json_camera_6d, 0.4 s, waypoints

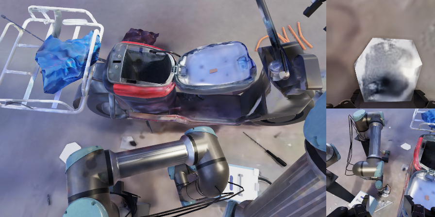R 370 -211 466, -44 62 65, -33 -79 52, 62. L 203 431 1327, 9 43 90, 97 -23 1, 87. Camera 1397, -9 -43 -90
{"right": {"position": [0.370, -0.211, 0.466], "rotation": [-0.836, -0.017, -0.548, -0.328, -0.786, 0.524], "gripper": 0.062}, "left": {"position": [0.203, 0.431, 1.327], "rotation": [-0.210, -0.873, 0.440, 0.973, -0.229, 0.012], "gripper": 0.087}}

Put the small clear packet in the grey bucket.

{"right": {"position": [0.370, -0.211, 0.466], "rotation": [-0.836, -0.018, -0.548, -0.327, -0.786, 0.524], "gripper": 0.062}, "left": {"position": [0.202, 0.425, 1.330], "rotation": [-0.210, -0.873, 0.439, 0.973, -0.229, 0.011], "gripper": 0.088}}
